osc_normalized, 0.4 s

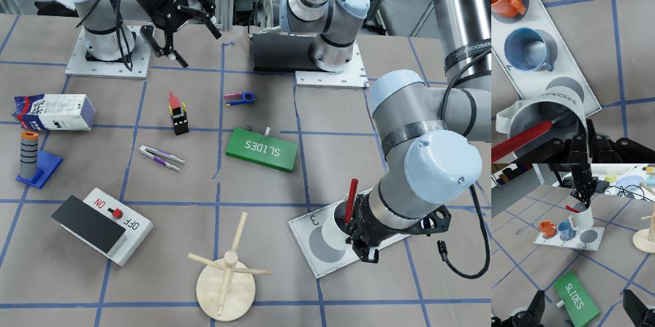R 363 -39 328, 43 66 -62, 67 -69 -27, 88. L 693 264 168, -1 2 -100, 99 -13 -2, 4. Camera 881 -1 772, -51 8 -86, 2 100 8

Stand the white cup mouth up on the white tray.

[0.000, 0.000, 0.000, 0.000, 0.000, 0.000, -1.00, 0.001, 0.002, -0.128, -0.012, -0.004, -0.014, 1.00]
